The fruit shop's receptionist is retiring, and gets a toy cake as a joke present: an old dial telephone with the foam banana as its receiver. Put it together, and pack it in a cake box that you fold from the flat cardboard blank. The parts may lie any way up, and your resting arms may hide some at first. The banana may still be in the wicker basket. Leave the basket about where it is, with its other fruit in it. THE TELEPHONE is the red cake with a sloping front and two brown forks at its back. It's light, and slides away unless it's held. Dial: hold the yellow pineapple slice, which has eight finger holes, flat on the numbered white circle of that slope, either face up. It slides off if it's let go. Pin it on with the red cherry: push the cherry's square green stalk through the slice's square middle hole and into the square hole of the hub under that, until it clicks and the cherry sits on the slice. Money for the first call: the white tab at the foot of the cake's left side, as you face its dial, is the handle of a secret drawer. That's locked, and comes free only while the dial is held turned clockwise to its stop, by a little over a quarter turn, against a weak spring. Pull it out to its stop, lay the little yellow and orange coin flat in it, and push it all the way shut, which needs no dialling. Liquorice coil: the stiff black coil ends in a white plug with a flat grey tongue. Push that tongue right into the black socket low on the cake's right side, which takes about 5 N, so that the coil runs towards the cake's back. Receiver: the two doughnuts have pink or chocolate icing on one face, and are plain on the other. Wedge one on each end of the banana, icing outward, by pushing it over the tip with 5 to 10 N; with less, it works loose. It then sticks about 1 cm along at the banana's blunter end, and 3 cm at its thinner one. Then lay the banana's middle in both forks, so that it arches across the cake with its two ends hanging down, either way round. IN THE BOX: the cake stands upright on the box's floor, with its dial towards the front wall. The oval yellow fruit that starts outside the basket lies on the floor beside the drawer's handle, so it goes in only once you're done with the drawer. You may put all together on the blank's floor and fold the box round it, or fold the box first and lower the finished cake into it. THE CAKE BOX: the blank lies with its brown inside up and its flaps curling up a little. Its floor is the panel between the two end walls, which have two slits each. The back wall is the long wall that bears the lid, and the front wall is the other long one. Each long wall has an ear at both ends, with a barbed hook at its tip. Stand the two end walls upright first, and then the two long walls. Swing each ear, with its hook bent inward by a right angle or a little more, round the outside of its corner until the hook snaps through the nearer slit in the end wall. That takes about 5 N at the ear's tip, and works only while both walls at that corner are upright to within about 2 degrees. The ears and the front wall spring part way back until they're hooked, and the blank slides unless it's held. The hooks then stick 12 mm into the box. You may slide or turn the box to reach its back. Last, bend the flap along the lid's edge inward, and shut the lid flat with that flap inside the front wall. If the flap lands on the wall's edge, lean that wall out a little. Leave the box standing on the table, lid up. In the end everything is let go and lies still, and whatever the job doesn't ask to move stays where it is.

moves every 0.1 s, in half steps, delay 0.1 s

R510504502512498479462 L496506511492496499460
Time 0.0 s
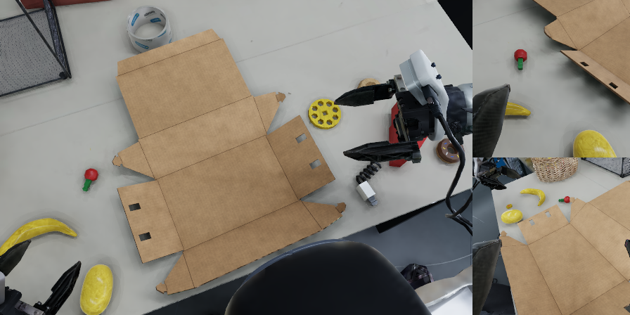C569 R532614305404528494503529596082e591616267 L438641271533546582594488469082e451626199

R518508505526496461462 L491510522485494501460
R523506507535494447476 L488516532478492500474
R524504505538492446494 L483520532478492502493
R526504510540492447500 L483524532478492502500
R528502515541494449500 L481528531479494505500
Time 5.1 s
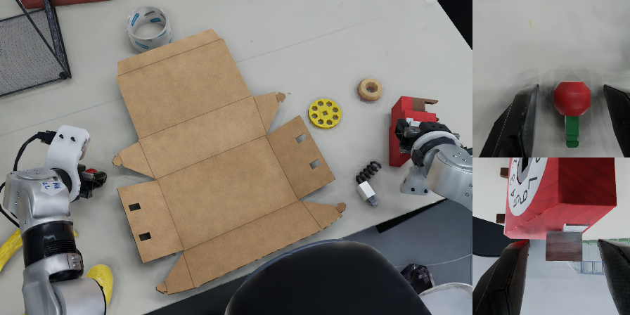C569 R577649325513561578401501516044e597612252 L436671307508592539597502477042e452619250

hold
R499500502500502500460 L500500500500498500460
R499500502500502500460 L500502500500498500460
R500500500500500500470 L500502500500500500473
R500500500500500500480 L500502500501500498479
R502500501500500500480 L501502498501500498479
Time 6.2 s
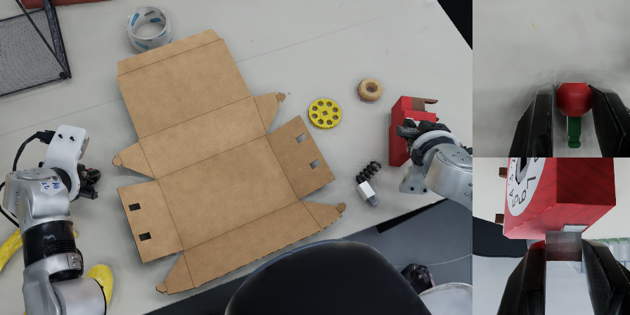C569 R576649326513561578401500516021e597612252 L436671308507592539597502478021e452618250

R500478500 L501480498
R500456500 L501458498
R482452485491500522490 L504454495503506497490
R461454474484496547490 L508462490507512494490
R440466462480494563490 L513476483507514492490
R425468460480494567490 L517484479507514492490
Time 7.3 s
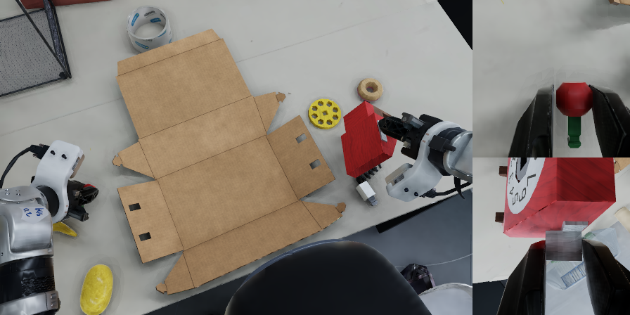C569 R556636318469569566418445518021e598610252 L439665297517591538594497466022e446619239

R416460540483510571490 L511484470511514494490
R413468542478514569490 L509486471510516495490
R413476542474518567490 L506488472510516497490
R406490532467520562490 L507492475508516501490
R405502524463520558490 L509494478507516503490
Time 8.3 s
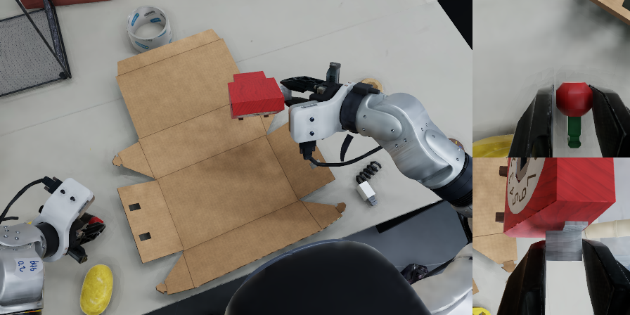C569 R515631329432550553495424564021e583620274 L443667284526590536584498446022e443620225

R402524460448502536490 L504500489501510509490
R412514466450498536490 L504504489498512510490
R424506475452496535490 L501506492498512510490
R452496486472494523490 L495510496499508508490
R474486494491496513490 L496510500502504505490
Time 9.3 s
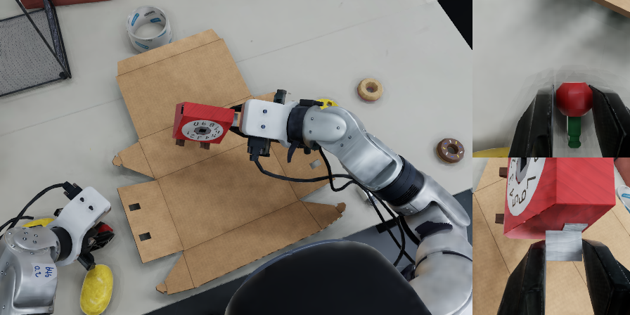C569 R496638322419548533513461591021e569630279 L445671282524592531577501437022e443620224

R493488495 L494498500
R496494499 L494498500
R498498499 L494498500
L494498500
L494498500
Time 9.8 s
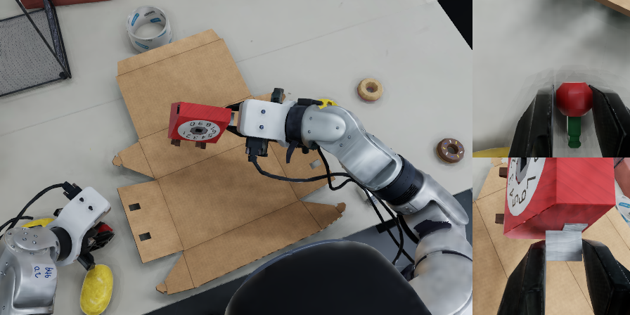C569 R495636321418547532513459591021e568630279 L445671282524592532578501437022e443621224

L496500500
hold
hold
hold
L500500500500498500540
L500500500500498500540
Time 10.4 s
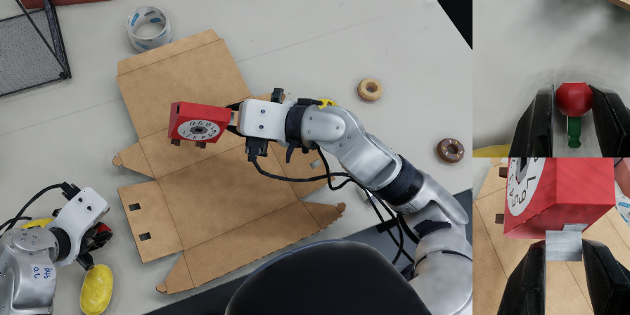C569 R495636321418547533513459591021e568630279 L445671282523592532578502437025e443621224

L500498500500500500540
L504496501501502498533
L504498501501502498518
L501498503500500500508
hold
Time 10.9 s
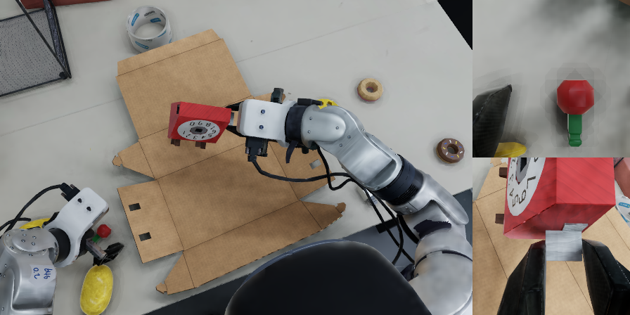C569 R495636321418547532513459590021e568630279 L444671282523592532578502438080e443621223

hold
hold
L499486497
L497472492
L495462490
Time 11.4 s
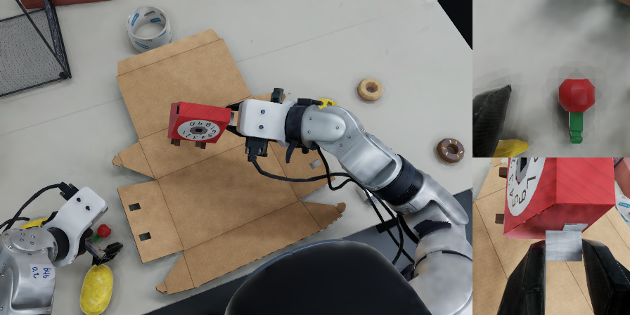C569 R495636321418547532513459590021e568630279 L444670281522592532579502438081e443620223

L495458492
L514450503524492494500
L533442515549482491500
L564426535564478488500
L580404554573476489500
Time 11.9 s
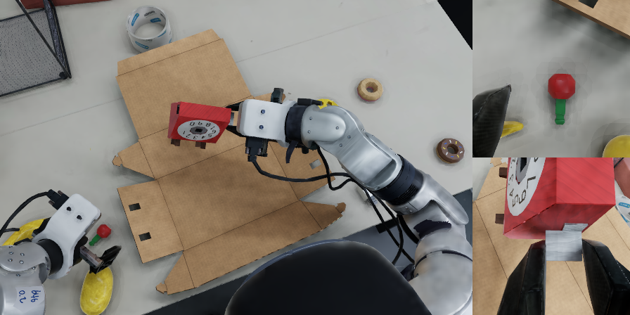C569 R495636321418547532513459590021e568630279 L447662281522586546583508444081e443619216

L595408558573474489500
L597422548570472491500
L598440546567474492500
L597452544565476493500
L593468547565476497500
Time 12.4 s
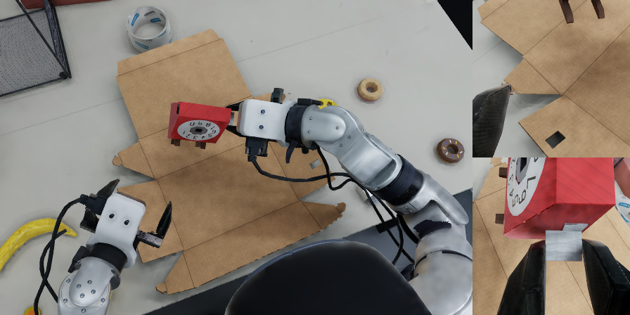C569 R495636321418547532513459590021e568630279 L468646295515547587593523472081e454635211

L593476547566478500500
L576484547564478505500
L560492545559478508500
L541496527538490506500
L531498508518500503500
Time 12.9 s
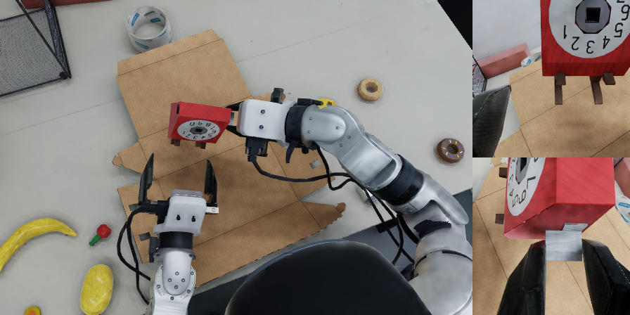C569 R495636321418547532513459590021e568630279 L480640308495502600595530505081e469647214

L520500497506504500500
L517498496
L517498496
L517498496
L512498496
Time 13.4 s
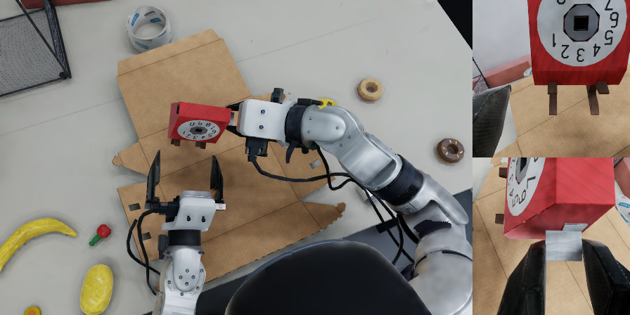C569 R495636321418547532513459590021e568630279 L482640309494496600595531506081e471647215

L508498497
L505498498
hold
hold
hold
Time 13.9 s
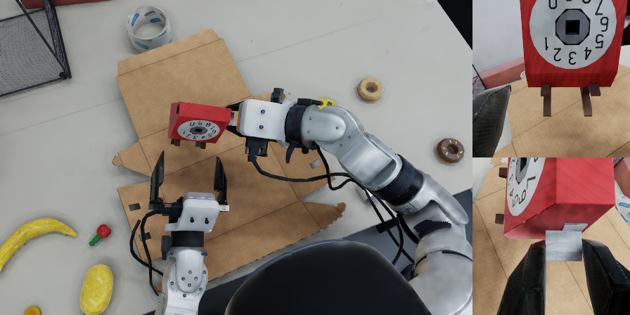C569 R495636321418547532513459590021e568630279 L483640308495496600595531506081e471647216

hold
L502498518498500499500
L504498534
L502502533496498500500
L499510530494498500500
L498508527
L500506528
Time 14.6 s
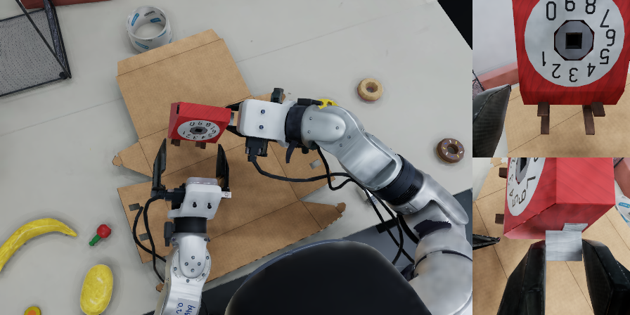C569 R495636321418547532513459590021e568630279 L484639314495496600595530506081e472648220

L497506518
L496504516
L495502518
L497502520
L497502520
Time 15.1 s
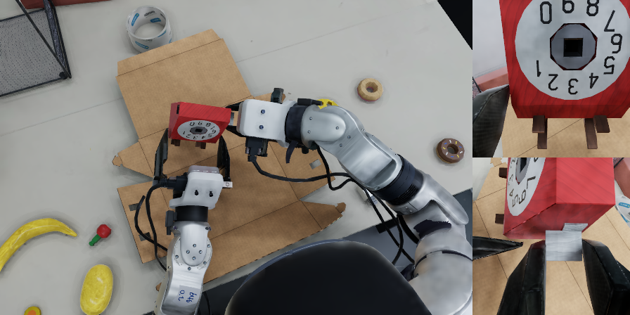C569 R495636321418547532513459590021e568630279 L485639317495496600595531506081e472648224

L495502519
L494502515
L495502509
L496502505
L496500505
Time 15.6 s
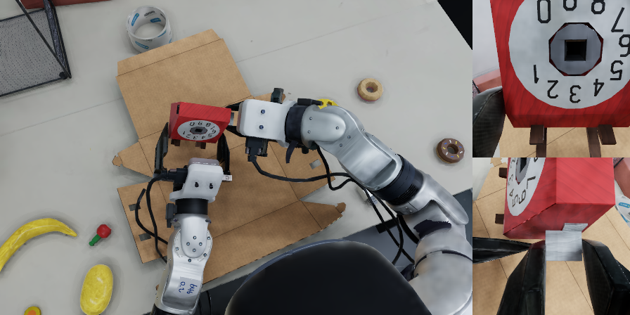C569 R495636321418547532513459590021e568630279 L484639319495497600595531506081e473648227

L496500505
L496500505
hold
hold
hold
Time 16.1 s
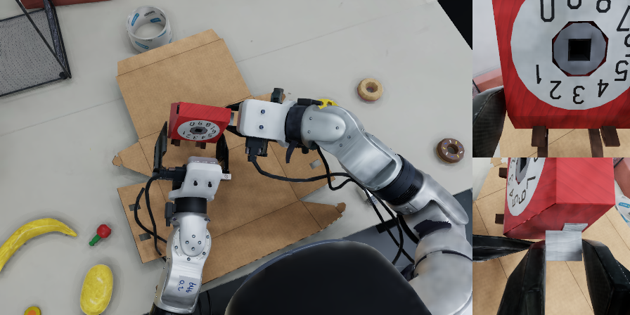C569 R495636321418547532513459590021e568630279 L484639320495497600595531506081e473648227

hold
hold
L500500500500500500460
L500500500500500500460
L502500501500500500460
L501500498500500500460
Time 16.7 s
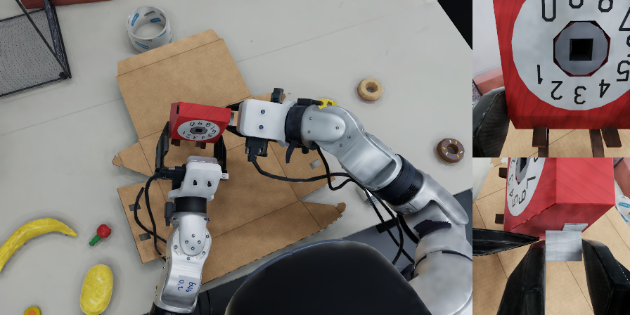C569 R495636321418547532513459591021e568630279 L484639320494497600595531506074e473648227

L501500498500500500460
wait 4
R500500500500500500516
R500500500500500500516
R500500500500500500512
R502506501 L504492501
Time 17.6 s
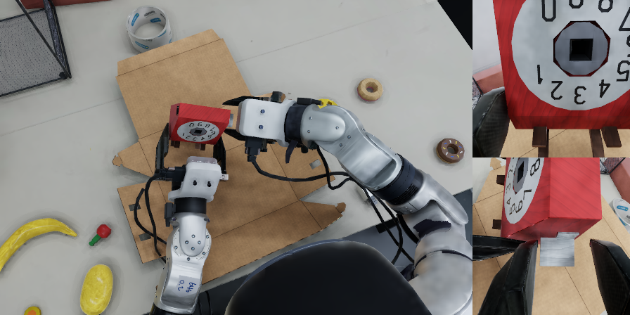C569 R494635321417546533513458590034e568630279 L484640320494499600595531506074e473648227

R502506501 L504492501
R502506501 L502492501
R502506501 L502494501
R519496495 L502496501
R537488488
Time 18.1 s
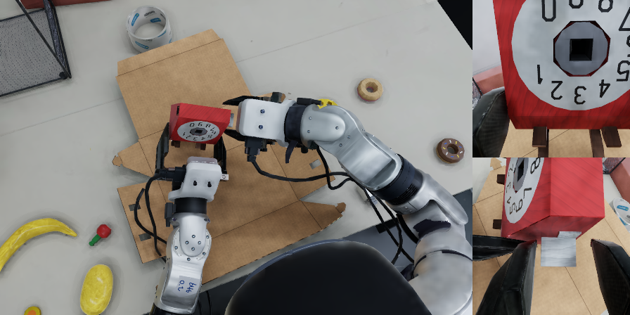C569 R494636321417546533513459590035e569630279 L484640320494498600595531506074e473648227

R548478482
R545472479
R515494484503490486500
R482516491507484471500
R478532491512476451500 L496494481498512493490
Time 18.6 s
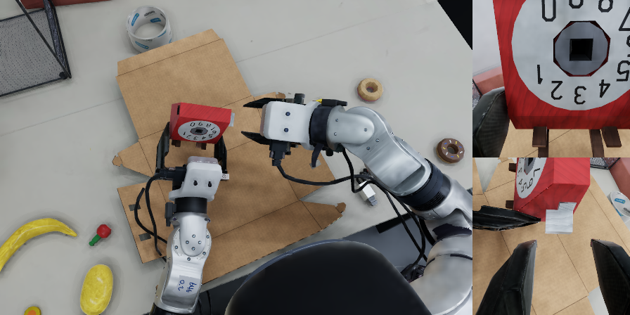C569 R501632318418549531508458590035e574627278 L484639320494498600595531506074e472648226

R495544492513476439500 L492490465497524486490
R516550487513476434500 L480482447495532479490
R524552481511476433500 L469476441497532475490
R542554475508474435500 L468474438494534476490
R554550471506474434500 L468476443493534478490
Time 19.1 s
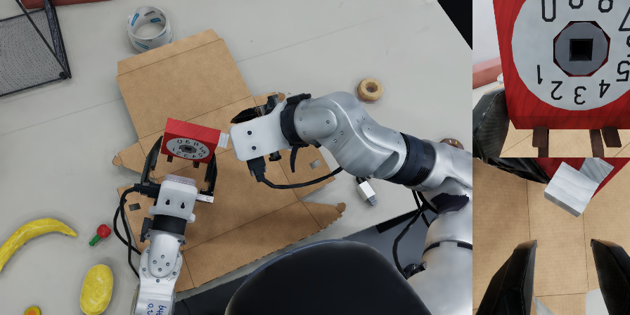C569 R500640314441578522469453583035e570615287 L482638311514502599597520486074e466646219

R574550464504472435500 L480484452491534479490
R587548458501470436500 L488492459490534481490
R606546453500466438500 L505504470489536485490
R615540452501462442500 L513514477485536488490
R621530459506452451500 L525528484485534490490
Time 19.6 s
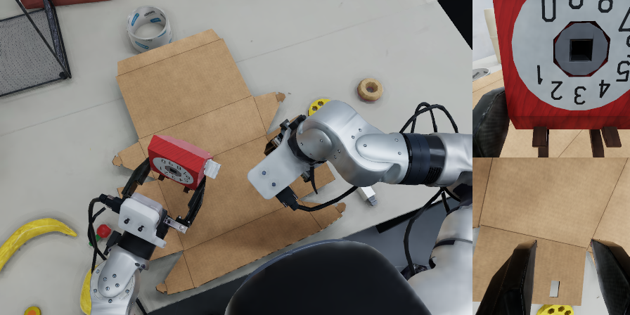C569 R519650305480597514434476571035e574606286 L483635301542505591590506458074e460641213

R619528462506444457500 L535530488484536492490
R603522471508436469500 L549534491486536492490
R585516479506430479500 L557534492486538492490
R567512487503428486500 L560534489486538492490
R560510493502428490500 L563532488488538493490
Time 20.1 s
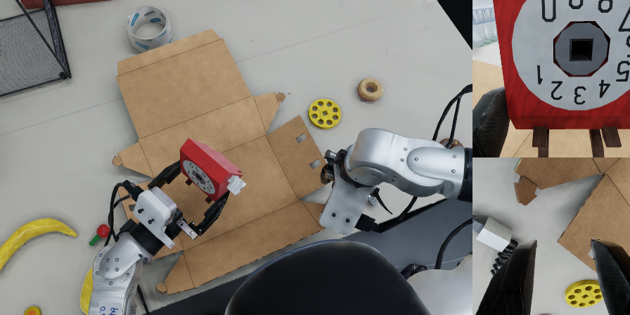C569 R543655298500599516406494534035e586596276 L495640298567508574574497433074e459641218

R551508500501430492500 L560526483488538491490
R549506502499430491500 L558520477490538492490
R541506505497430492500 L550512470491538490490
R542506508495432490500 L545504466492538488490
R541510509494442489500 L536498462493536484490
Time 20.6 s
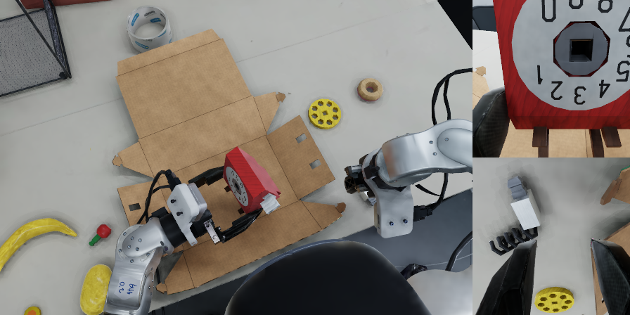C569 R552656297495599515402498480035e589592271 L509643293586507550550490414074e460642224

R539510515495452492500 L530494460494534483490
R531506514497474492500 L520494465494532483490
R522502509500492496500 L514492469494530483490
R509500504 L505498482494518489490
R507500503 L498500493494506493490
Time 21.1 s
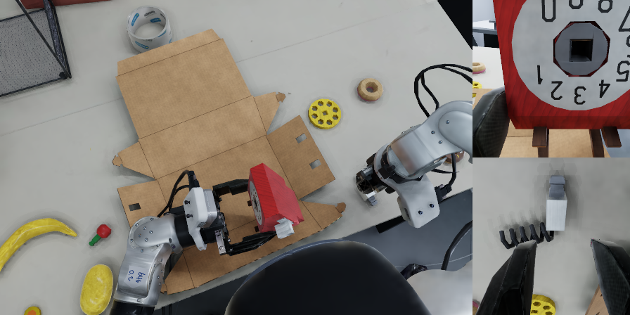C569 R556658299495599511411501454035e588594273 L516641285597498526525484405074e462643228

R508500501 L496502500
R508500501 L496502500
R506500502 L496502500
R504502501 L495502502
L495502502
